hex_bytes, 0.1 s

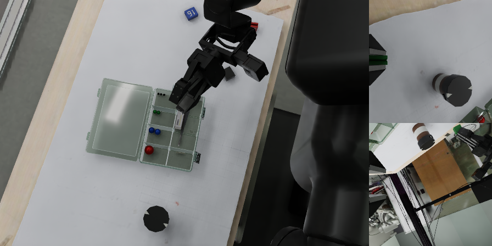R -9 923 264, -60 3 -80, -38 -89 25, 31. L 11 1033 -130, -35 87 35, 65 -4 76, 14. Camera 1103, 0 97 23, 100 0 0

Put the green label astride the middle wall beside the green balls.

8237DD7E682E897786B4388387E81574B7E377CEB4
